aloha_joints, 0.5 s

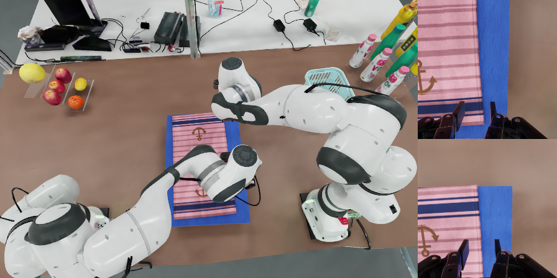R joints -74 -19 117 -123 22 129 30, 391 -130 178, -1 0 -100, -1 -100 0, 40. L joints 39 -49 -110 -98 -49 110 -55, 60 -125 176, 0 0 -100, -2 -100 0, 40. Camera -193 -24 1134, 45 -1 -89, -7 -100 -2
[0.684, -0.858, -1.923, -1.709, -0.857, 1.923, -0.967, 0.45, -1.299, -0.335, 2.035, -2.140, 0.389, 2.250, 0.531, 0.45]

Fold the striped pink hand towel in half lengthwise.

[0.668, -0.886, -1.947, -1.772, -0.916, 2.004, -0.983, 0.45, -1.408, -0.468, 2.143, -2.073, 0.482, 2.260, 0.454, 0.45]
